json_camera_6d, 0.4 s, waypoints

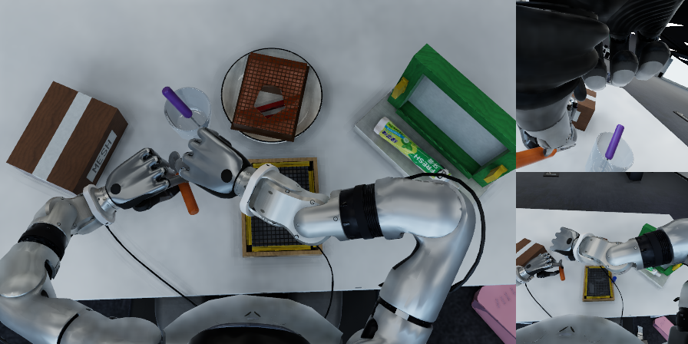R -74 -9 789, -17 -2 99, 90 41 16, 35, tips 5 -69 138, 4 -118 137, 13 -74 87, 27 -78 83, 40 -81 75. L -123 20 896, 71 2 70, 58 -58 -57, 16, tips -3 80 131, -5 110 131, 5 79 82, 19 82 79, 34 82 75. Camera 947, 0 -25 -97
{"right": {"position": [-0.074, -0.009, 0.789], "rotation": [0.406, -0.912, 0.052, 0.899, 0.409, 0.159], "gripper": 0.035, "thumb": [0.005, -0.069, 0.138], "index": [0.004, -0.118, 0.137], "middle": [0.013, -0.074, 0.087], "ring": [0.027, -0.078, 0.083], "little": [0.040, -0.081, 0.075]}, "left": {"position": [-0.123, 0.020, 0.896], "rotation": [-0.394, -0.815, 0.426, 0.583, -0.579, -0.570], "gripper": 0.016, "thumb": [-0.003, 0.080, 0.131], "index": [-0.005, 0.110, 0.131], "middle": [0.005, 0.079, 0.082], "ring": [0.019, 0.082, 0.079], "little": [0.034, 0.082, 0.075]}}

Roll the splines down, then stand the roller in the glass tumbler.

{"right": {"position": [-0.074, -0.009, 0.789], "rotation": [0.406, -0.912, 0.052, 0.899, 0.409, 0.158], "gripper": 0.039, "thumb": [0.005, -0.070, 0.138], "index": [0.004, -0.117, 0.137], "middle": [0.013, -0.074, 0.087], "ring": [0.027, -0.078, 0.083], "little": [0.040, -0.081, 0.075]}, "left": {"position": [-0.109, 0.002, 0.879], "rotation": [-0.528, -0.446, 0.723, 0.104, -0.879, -0.466], "gripper": 0.000, "thumb": [-0.003, 0.080, 0.132], "index": [-0.005, 0.110, 0.131], "middle": [0.005, 0.079, 0.082], "ring": [0.019, 0.082, 0.079], "little": [0.034, 0.082, 0.075]}}
